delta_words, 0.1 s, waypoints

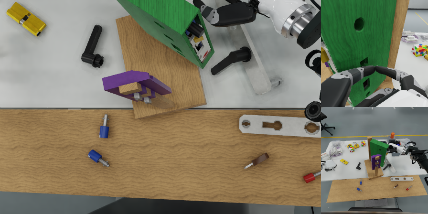R -81 623 223, -96 25 -11, -11 0 99, 0, tips -3 126 200, -4 148 204, -13 120 143, -34 125 144, -52 130 146. L -605 836 194, -21 97 12, 74 8 67, 22, tips 11 114 205, 12 157 210, 20 119 144, 41 125 145, 59 131 146. Camera 859, -21 97 8, 98 21 0

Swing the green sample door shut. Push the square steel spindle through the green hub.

R left 16 near 36 cw 1t500500500i500500500 L left 3 down 16 away 4 tipaway 0 close 3t500499500i500500500m500500500
